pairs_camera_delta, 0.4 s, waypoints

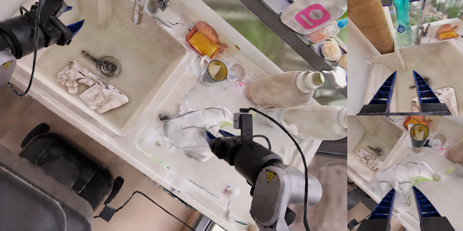R 126 56 722, -35 -33 87, 93 -2 37, 44. L -298 -298 705, 42 -57 71, 68 71 17, 46. Camera 848, 24 -5 -97

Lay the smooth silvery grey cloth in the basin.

R: position x=-132 y=-103 z=-25 rotation rx=+3.0 ry=+9.5 rz=-25.8 grip=-44 | L: position x=+0 y=+0 z=+0
